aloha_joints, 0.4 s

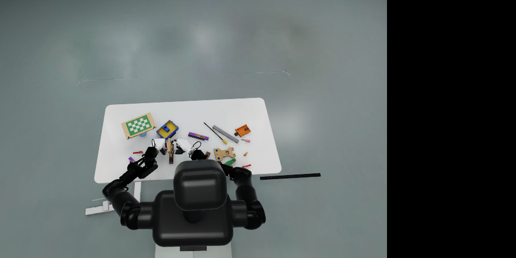R joints 50 3 11 67 -75 -23 -22, 423 137 80, 0 97 -25, 100 0 0, 42, tips -45 116 186, -46 178 203, -49 123 148, -68 130 138, -88 137 128. L joints -32 24 -35 -82 103 -10 34, 447 173 17, 3 -51 -86, 100 4 1, 12, tips 36 116 189, 39 166 199, 43 125 148, 65 130 140, 85 134 133. Camera -90 -7 1309, 47 0 -88, -1 -100 0
[-0.567, 0.419, -0.618, -1.424, 1.790, -0.170, 0.588, 0.12, 0.036, 0.116, 0.189, 0.039, 0.166, 0.199, 0.043, 0.125, 0.148, 0.065, 0.130, 0.140, 0.085, 0.134, 0.133, 0.879, 0.045, 0.197, 1.168, -1.308, -0.398, -0.386, 0.45, -0.045, 0.116, 0.186, -0.046, 0.178, 0.203, -0.049, 0.123, 0.148, -0.068, 0.130, 0.138, -0.088, 0.137, 0.128]

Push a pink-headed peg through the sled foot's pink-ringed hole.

[-0.558, 0.402, -0.631, -1.427, 1.802, -0.182, 0.594, 0.04, 0.036, 0.117, 0.189, 0.039, 0.167, 0.199, 0.043, 0.125, 0.148, 0.065, 0.130, 0.140, 0.085, 0.134, 0.133, 0.879, 0.045, 0.197, 1.168, -1.308, -0.396, -0.387, 0.00, -0.045, 0.116, 0.186, -0.046, 0.178, 0.203, -0.049, 0.123, 0.148, -0.068, 0.130, 0.138, -0.088, 0.137, 0.128]
